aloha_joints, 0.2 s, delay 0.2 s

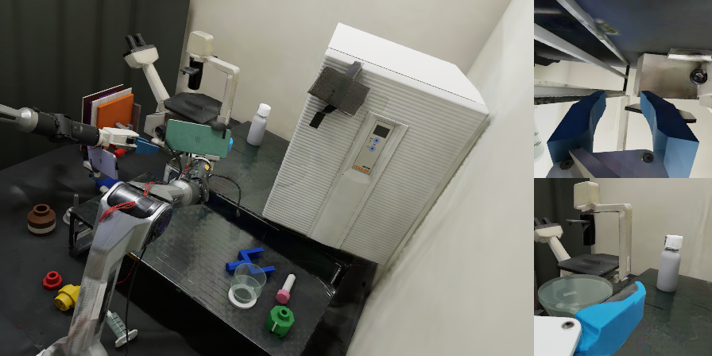R joints 9 113 -80 -27 -37 162, 632 -100 274, 89 46 1, 46 -89 1, 108. L joints -11 117 -85 49 -8 -96, 642 87 145, 87 -34 -36, 30 94 -16, 40. Camera -253 -536 786, 83 21 -51, 40 -87 29
[-0.185, 2.040, -1.484, 0.846, -0.139, -1.676, 0.34, 0.164, 1.964, -1.393, -0.478, -0.644, 2.835, 0.90]

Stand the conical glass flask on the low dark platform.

[-0.185, 2.040, -1.484, 0.846, -0.139, -1.676, 0.34, 0.182, 2.007, -1.464, -0.471, -0.605, 2.838, 0.90]
